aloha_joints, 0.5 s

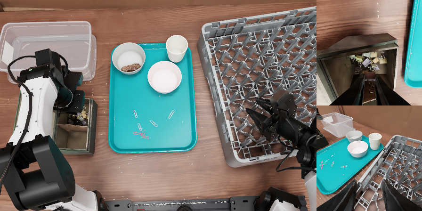R joints -21 53 30 -22 -55 -37, 272 -206 204, 69 60 -40, 65 -76 -2, 39. L joints 13 102 74 -62 0 20, 315 325 106, 1 -1 -100, -11 -99 1, 17. Camera 61 61 906, 30 0 -95, -3 -100 -1
[0.223, 1.778, 1.295, -1.075, 0.003, 0.344, 0.18, -0.370, 0.930, 0.525, -0.375, -0.957, -0.642, 0.42]

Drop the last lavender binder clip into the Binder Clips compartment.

[0.237, 1.775, 1.262, -1.066, -0.002, 0.352, 0.14, -0.370, 0.930, 0.525, -0.375, -0.957, -0.642, 0.43]
